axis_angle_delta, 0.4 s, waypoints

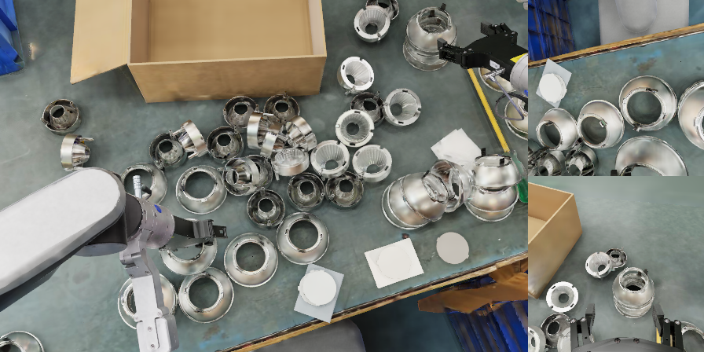R 567 -353 181, 80 17 -58, 23 -97 2, 69. L 336 100 94, -1 -35 -94, -1 94 -35, 8. Camera 174 32 874, 30 -5 -95, -16 -99 0

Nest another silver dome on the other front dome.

left position: -5.3 -1.0 -0.1; rotation: -0.34 -0.90 -0.28 0.2; gripper: 0.0
